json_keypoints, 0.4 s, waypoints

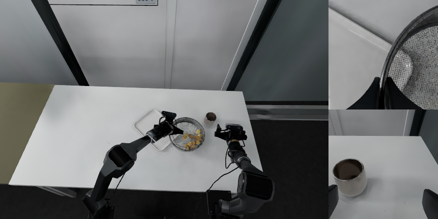R 406 -351 144, 90 -8 -43, -9 -100 0, 98. L 412 -31 85, 44 -14 -89, -22 -98 5, 6. Camera -93 0 1058, 55 1 -83, 3 -100 2
{"right": {"points": [298.2, -342.1, 195.1, 411.4, -292.7, 143.8, 401.1, -410.1, 143.6]}, "left": {"points": [359.3, -14.0, 191.3, 409.2, -43.8, 85.6, 414.7, -18.9, 84.2]}}

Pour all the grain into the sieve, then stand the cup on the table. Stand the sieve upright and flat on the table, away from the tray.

{"right": {"points": [270.1, -361.4, 213.4, 388.7, -319.5, 167.0, 370.2, -437.6, 167.1]}, "left": {"points": [334.4, -73.2, 180.3, 384.2, -98.9, 73.7, 388.6, -79.4, 73.0]}}
